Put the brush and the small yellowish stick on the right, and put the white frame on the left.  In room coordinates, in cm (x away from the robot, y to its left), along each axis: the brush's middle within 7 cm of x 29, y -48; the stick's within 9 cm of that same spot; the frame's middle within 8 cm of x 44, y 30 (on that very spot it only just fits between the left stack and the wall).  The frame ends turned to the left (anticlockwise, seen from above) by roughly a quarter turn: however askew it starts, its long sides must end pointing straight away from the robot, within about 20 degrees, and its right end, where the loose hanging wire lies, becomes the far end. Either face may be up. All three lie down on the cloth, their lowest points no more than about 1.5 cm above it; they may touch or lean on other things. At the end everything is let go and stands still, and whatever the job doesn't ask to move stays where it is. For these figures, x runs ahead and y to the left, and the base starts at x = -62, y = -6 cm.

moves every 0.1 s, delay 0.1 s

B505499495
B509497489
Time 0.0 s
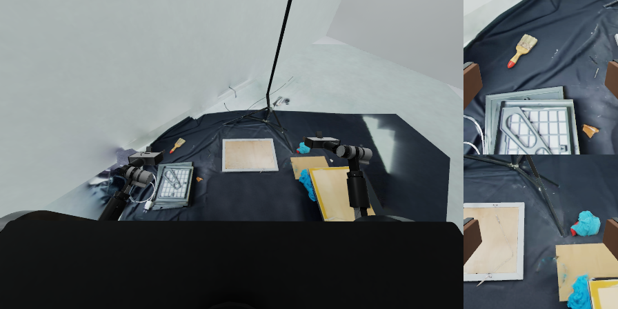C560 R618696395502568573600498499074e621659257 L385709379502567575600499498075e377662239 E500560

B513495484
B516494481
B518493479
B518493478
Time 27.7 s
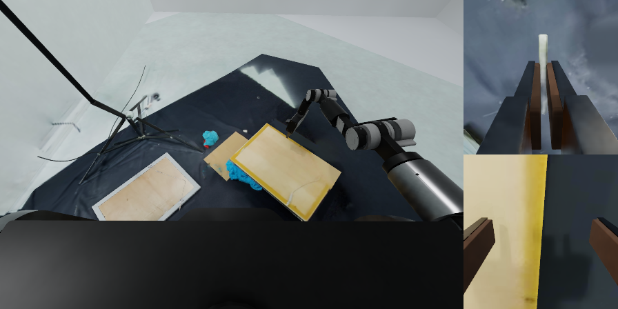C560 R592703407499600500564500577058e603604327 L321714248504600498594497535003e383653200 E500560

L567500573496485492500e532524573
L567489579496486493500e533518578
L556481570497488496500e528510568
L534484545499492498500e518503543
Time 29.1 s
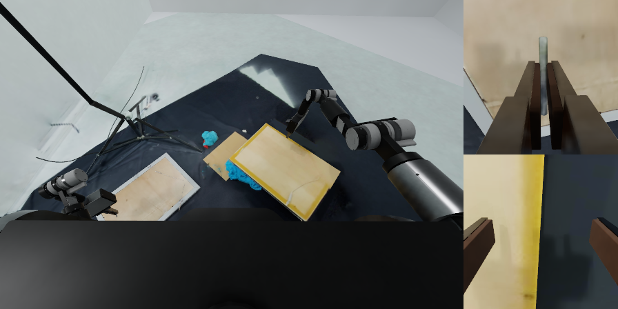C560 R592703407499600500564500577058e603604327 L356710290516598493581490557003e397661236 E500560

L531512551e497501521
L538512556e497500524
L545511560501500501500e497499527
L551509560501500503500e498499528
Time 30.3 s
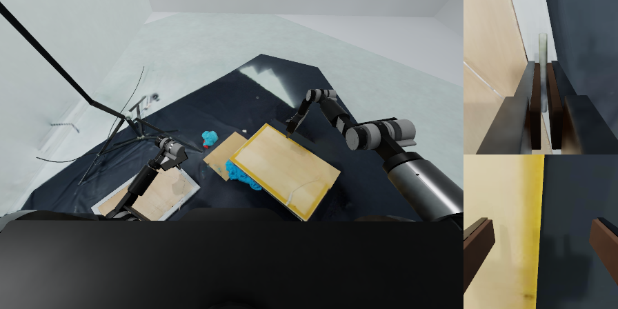C560 R592703407499600500564500577058e603604327 L426720357494600507582500557003e396655275 E500560

L540503521510501508500e503489527
L534504517509501508500e504489525
L527504515509500507500e504489522
L521503513510501506500e503491518
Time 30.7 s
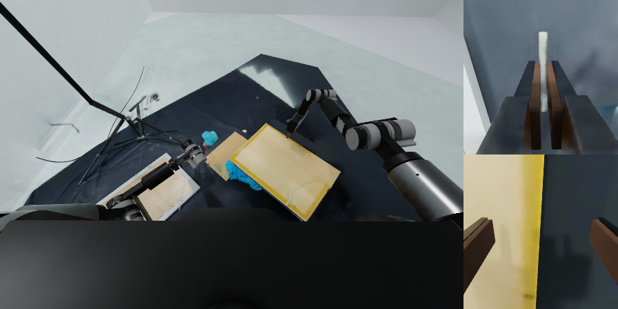C560 R592703407499600500564500577058e603604327 L441721365483596522582501557003e397650285 E500560

L516503510509501505500e502492514
L512503508507500504500e503493512
L507502506505500502500e503495509
L504502504503501501500e501498505
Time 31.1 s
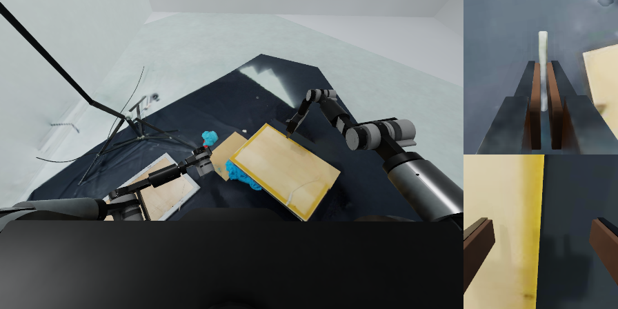C560 R592703407499600500564500577058e603604327 L447722369478592532583500556003e398647290 E500560

L501501501e502499502
hold
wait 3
L499504501
L499507501
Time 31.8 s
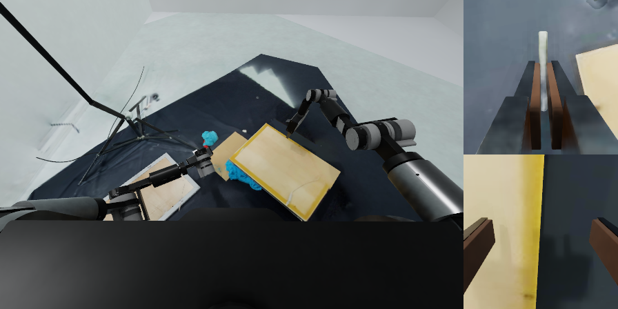C560 R592703407499600500564500577058e603604327 L447723369478591534583500555003e399647291 E500560

L499506501e509505490
L498505501e511506488
L499507499
L499506500
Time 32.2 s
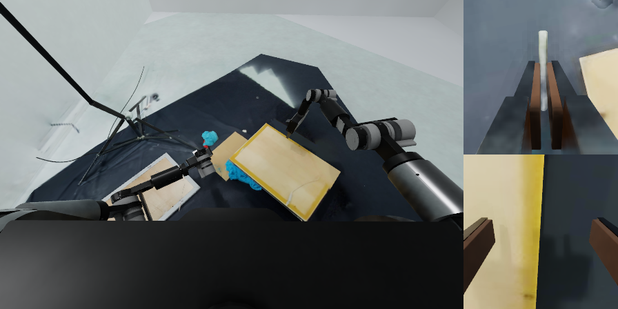C560 R592703407499600500564500577058e603604327 L447725370478591534583500556003e401648288 E500560

L499504500
L499504500
L499504500e506502495
L500503500e507503495
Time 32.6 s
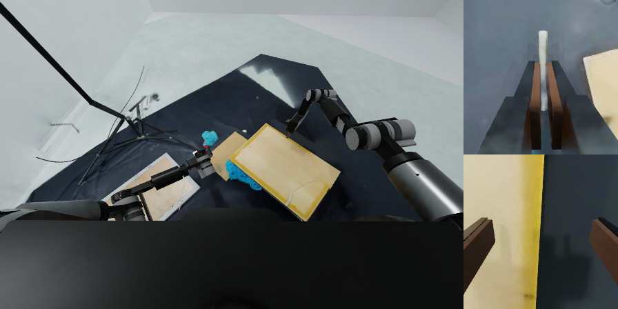C560 R592703407499600500564500577058e603604327 L446727370478591534583500555003e401648288 E500560

L501504499
L500503500
L500503500
L500503500
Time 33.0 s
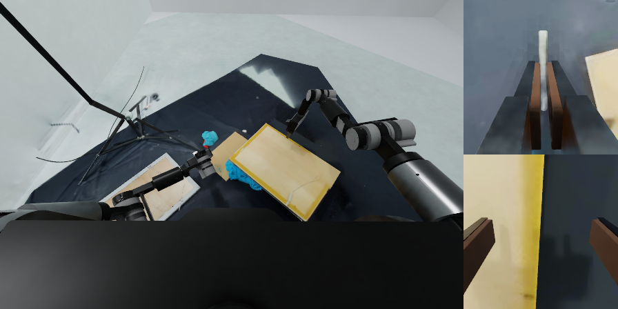C560 R592703407499600500564500577058e603604327 L446728370478591534583500555003e402649287 E500560

L500503500
L500503500
L500502500
L500502500
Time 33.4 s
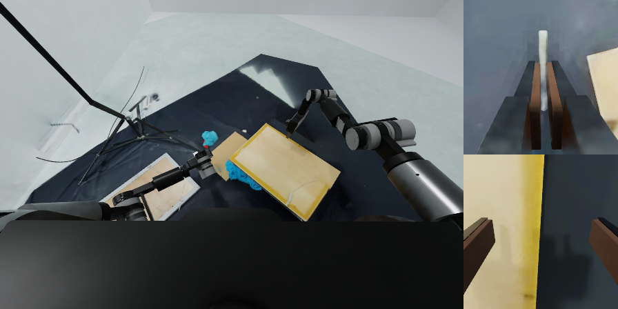C560 R592703407499600500564500577058e603604327 L446729370478591534583500555003e402649287 E500560

L500503500
L499503500
L499503500
L500502500
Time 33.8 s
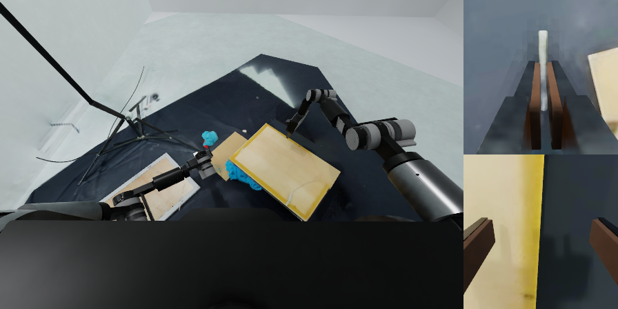C560 R592703407499600500564500577058e603604327 L446730370478591534583500555003e403649287 E500560

hold
hold
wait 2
L500501500500500500517
L500501500500500500517
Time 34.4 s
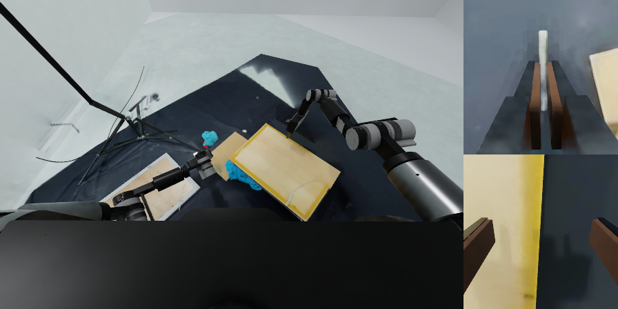C560 R592703407499600500564500577058e603604327 L446730370478591534583500556009e403649287 E500560

L500501500500500500506
hold
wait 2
L500493500
L500485500
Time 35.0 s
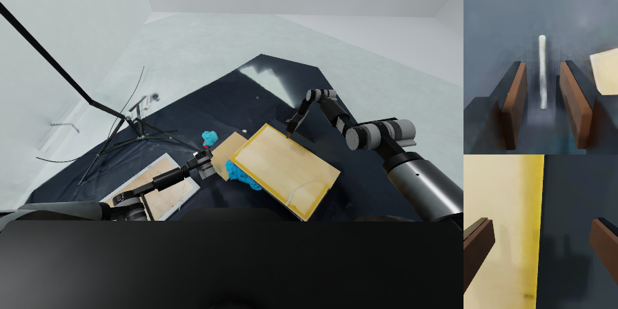C560 R592703407499600500564500577058e603604327 L446729370478591534583500556020e402649287 E500560

L500472500500500500530
L500461500500500500530
L501458501500500500509
L501458501
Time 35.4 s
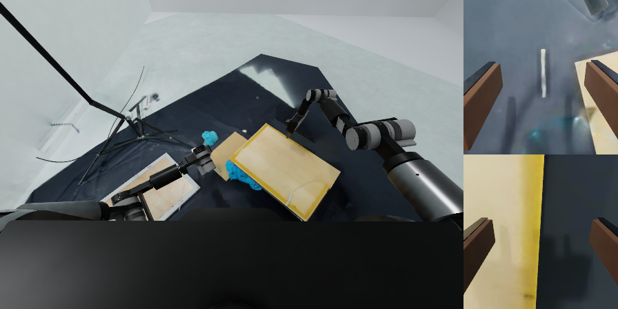C560 R592703407499600500564500577058e603604327 L446713370477591533583500556050e401648288 E500560

L501458501
L501458501
L501476501
L501495501
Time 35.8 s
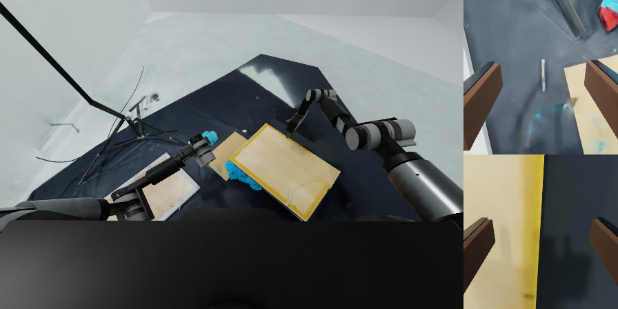C560 R592703407499600500564500577058e603604327 L446697370477591534583500556050e401647290 E500560

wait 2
B498504501
B496508502
B493512503
B491515503
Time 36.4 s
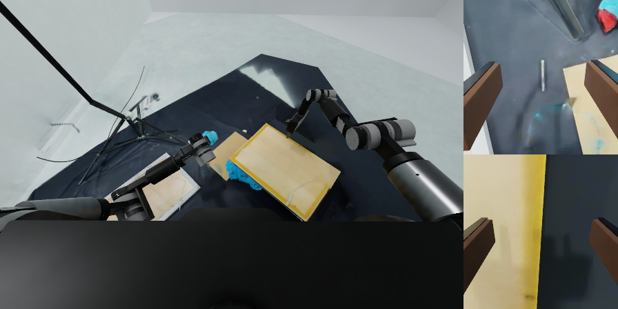C560 R592703407499600500564500577058e603604327 L446698370477591534583500556050e401647290 E500560

B490516503
B490516503
B490516504
B491516504
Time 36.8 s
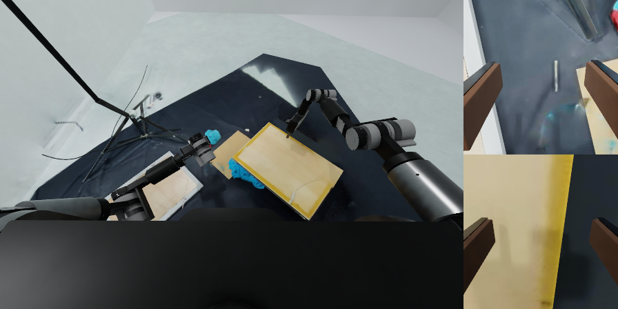C560 R592703407499600500564500577058e603604327 L446698370477591534583500556050e401647291 E500560

B491517504
B491517503
B493513502
B495509501
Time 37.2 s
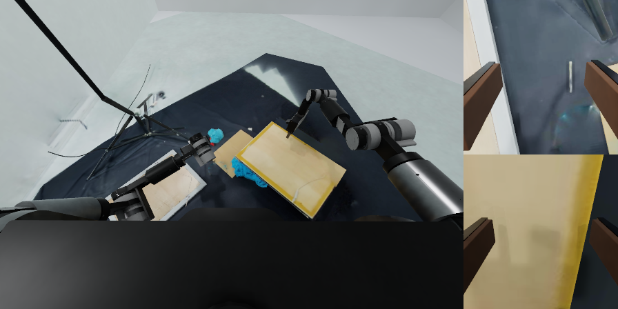C560 R592703407499600500564500577058e603604327 L446698370477591534583500556050e402647291 E500560

B497505501
hold
hold
hold
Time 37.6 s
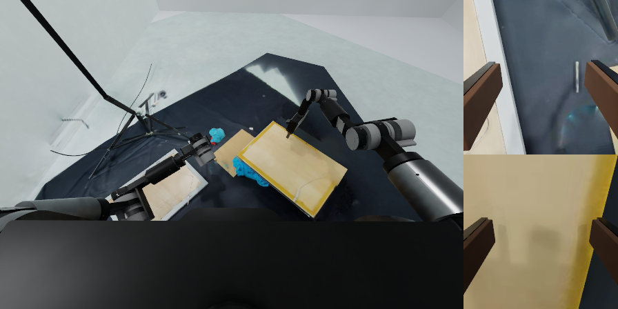C560 R592703407499600500564500577058e603604327 L446698370477591534583500556050e401647290 E500560

hold
L500501500500500499500e499501499
L501504500499499496500e498503497
L502508502498497492500e498505494
L502511503498495488500e497507490
L501512505498493484500e495509486
